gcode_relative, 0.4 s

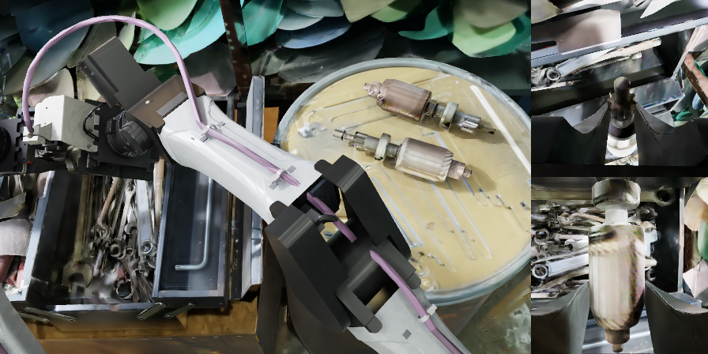R 424 295 39, 21 67 -71, 95 3 31, 49. L 423 400 33, 31 -19 -93, 95 3 31, 23. Camera -1 7 697, 51 11 -86, 5 -99 -9

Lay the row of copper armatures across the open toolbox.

T1 G91 G1 X0.7 Y0.5 Z-12.2 A0.1 B-0.2 C0.0 S4.7
T2 G91 G1 X1.1 Y0.3 Z-9.9 A0.4 B-0.4 C0.1 S0.0
